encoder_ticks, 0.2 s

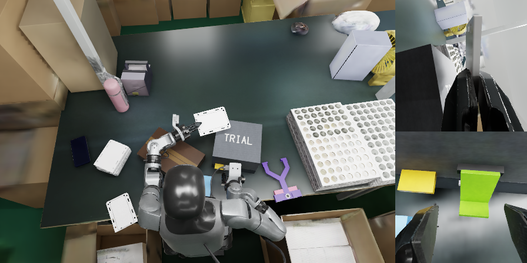R joints 11 -47 11 -53 83 36 -66, 201 -177 80, 68 -9 -73, -13 -99 0, 62. L joints -58 14 5 38 -85 60 -6, 399 -42 204, 46 -89 4, -23 -8 97, 6. Camera -131 -30 1120, 47 0 -88, -5 -100 -2
2178,1511,2171,1439,2995,2460,1292,62,1385,2205,2103,2475,1081,2736,1978,6

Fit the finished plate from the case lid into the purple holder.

2113,1562,2224,1441,3026,2469,1195,62,1356,2227,2091,2476,1118,2702,1915,0
